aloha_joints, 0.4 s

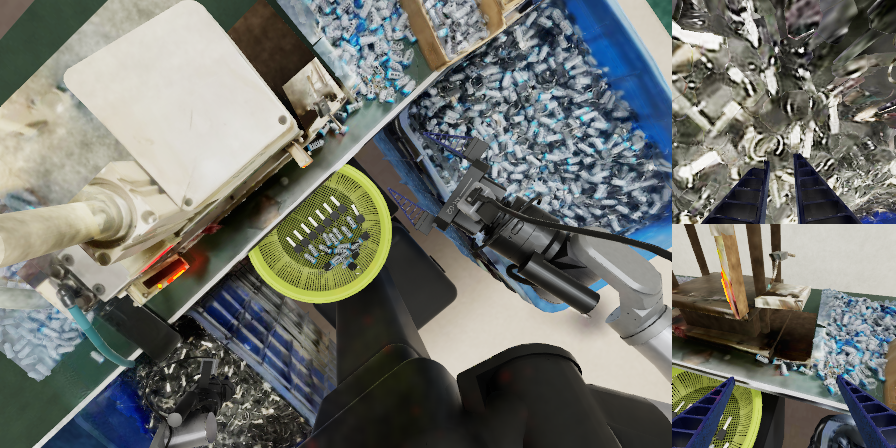R joints 65 -45 -13 -137 6 -16 -46, 240 -324 160, 92 25 -29, 27 -96 2, 103. L joints -22 57 -92 -59 68 15 105, 82 471 -260, -6 5 -100, -72 -69 0, 23. Camera 324 -236 756, -13 12 -99, -68 -73 0
[-0.376, 0.995, -1.598, -1.027, 1.180, 0.268, 1.831, 0.23, 1.142, -0.787, -0.236, -2.388, 0.110, -0.274, -0.801, 1.00]

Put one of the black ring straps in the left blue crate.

[-0.370, 0.979, -1.595, -0.999, 1.193, 0.253, 1.835, 0.00, 1.142, -0.787, -0.236, -2.388, 0.110, -0.274, -0.801, 1.00]
